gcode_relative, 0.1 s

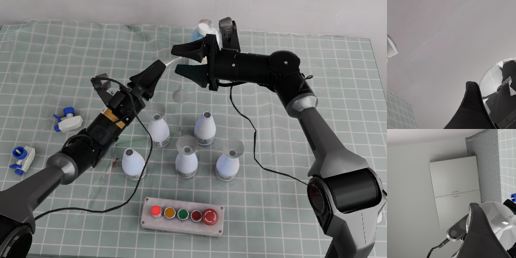R 440 25 290, 23 96 -17, -17 -13 -98, 46. L 415 72 288, 79 -59 20, -40 -23 89, 46. Camera -2 3 861, 44 -2 -90, 2 -100 3

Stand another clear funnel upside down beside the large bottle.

T1 G91 G1 X-0.1 Y-0.1 Z0.3 A0.0 B0.0 C0.0 S46.0
T2 G91 G1 X0.0 Y0.0 Z0.0 A0.0 B0.0 C0.0 S40.1
